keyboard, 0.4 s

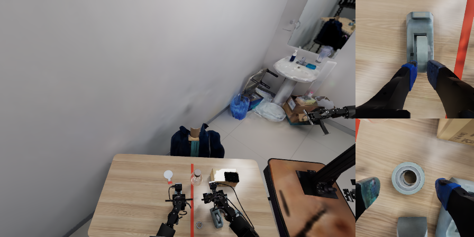R 219 1207 423, -9 86 50, 98 0 18, 65. L 0 1170 388, -3 90 44, 100 0 6, 12. Camera 1278, 0 73 69, 100 1 0

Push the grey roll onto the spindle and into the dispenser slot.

L> a3 f16 s2 k3 x12
